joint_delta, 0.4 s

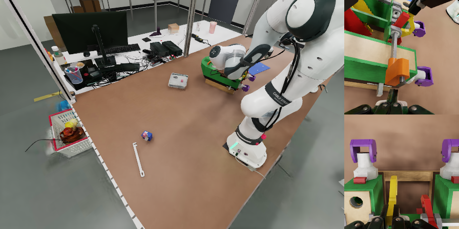R joints 31 19 31 -110 -21 129 -120, 335 11 189, 12 0 -99, -23 97 -3, 10. L joints -31 -9 4 -154 -71 132 97, 321 217 169, -15 -72 -67, -88 -21 42, 0. Camera -50 1170 752, 47 -48 -74, -66 -75 7

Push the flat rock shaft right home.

R497480497471500528503490 L500500500500500500500501
